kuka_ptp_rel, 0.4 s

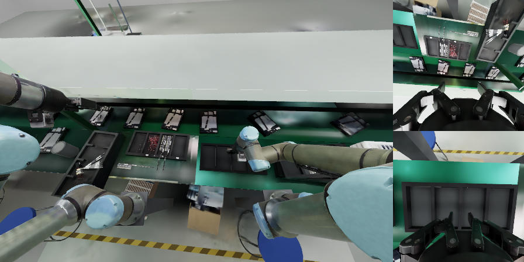R joints 101 -83 146 -154 -91 17, 301 -216 112, 1 0 -100, 8 100 0, 45. L joints 73 -126 113 -104 -82 -16, 374 474 543, 46 1 -89, -2 100 0, 87. Camera 43 9 916, 49 4 -87, -1 -100 -5

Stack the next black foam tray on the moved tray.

R: PTP_REL {A1 -16.25, A2 -16.52, A3 1.38, A4 15.12, A5 0.23, A6 -15.58}
R: GRIP(44.3)
L: GRIP(87.6)
